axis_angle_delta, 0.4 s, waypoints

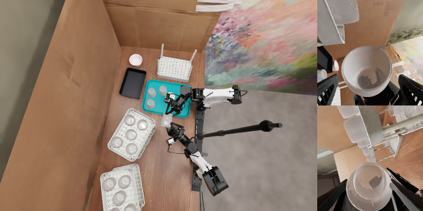R 271 -98 312, 57 81 -15, -35 7 -93, 59. L 260 -32 307, 77 -57 29, -33 3 94, 90. Camera 314 125 1310, 3 -27 -96, -99 -11 0

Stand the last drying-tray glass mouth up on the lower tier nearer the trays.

right position: 0.0 0.0 0.0; gripper: 4.1
left position: 1.8 -1.8 0.2; rotation: 0.27 0.33 -0.91 1.7; gripper: 8.9
